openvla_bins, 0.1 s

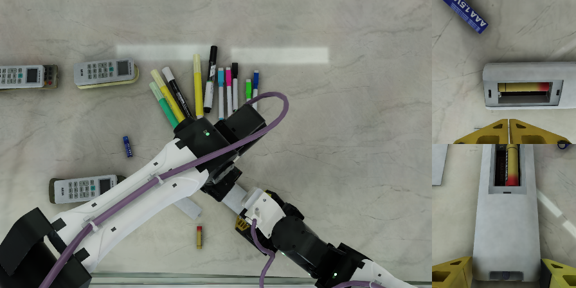R 68 129 823, -57 -33 76, 64 -76 14, 44. L -13 60 791, 0 21 98, 77 62 -14, 0. Camera 847, -1 -20 -98

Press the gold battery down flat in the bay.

128 128 128 128 128 128 93 128 128 128 128 128 128 0
